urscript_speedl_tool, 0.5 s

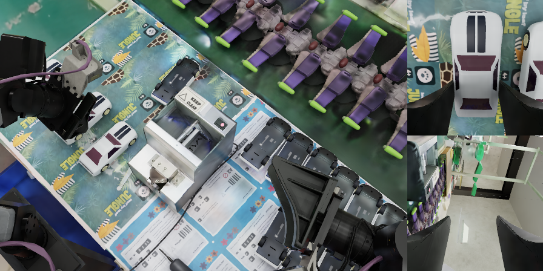R 105 518 166, -88 0 47, -6 -99 -12, 57. L -267 713 345, 33 86 39, 74 2 -67, 52. Camera 758, 0 92 40, 100 0 0

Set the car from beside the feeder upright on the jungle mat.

speedl(in_tool([0.002, -0.001, 0.001, 0.00, 0.00, 0.00]), a=5) # right
rq_move(88) # right
speedl(in_tool([-0.002, 0.001, 0.001, -0.01, -0.01, 0.00]), a=5) # left
rq_move(149) # left
